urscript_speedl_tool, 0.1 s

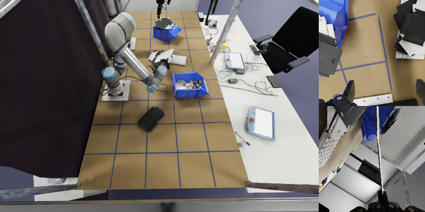R 65 821 972, 33 -2 94, -56 -81 18, 1. L -8 649 1391, -9 100 3, -16 2 -99, 87. Camera 1018, -1 87 49, 100 1 0

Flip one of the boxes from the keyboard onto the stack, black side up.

speedl(in_tool([-0.053, 0.109, -0.227, -0.47, 0.14, -1.19]), a=5) # right
rq_move(254) # right
speedl(in_tool([0.000, 0.000, 0.000, 0.00, 0.00, 0.00]), a=5) # left
rq_move(2) # left
